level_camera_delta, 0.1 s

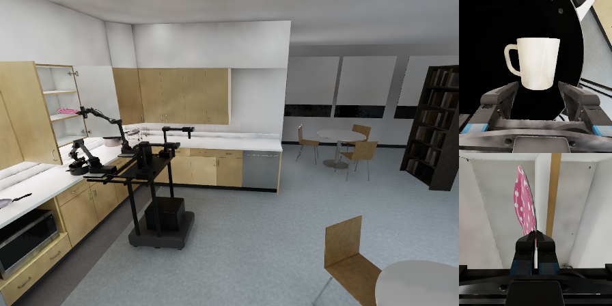R -1906 447 2745, -99 12 9, 12 99 0, 1. L -1787 1052 2482, 24 88 42, 77 -43 46, 75. Camera 1136, 0 33 94, 100 0 0

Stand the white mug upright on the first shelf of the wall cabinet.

R465500502500500502499 L506519505500501499501
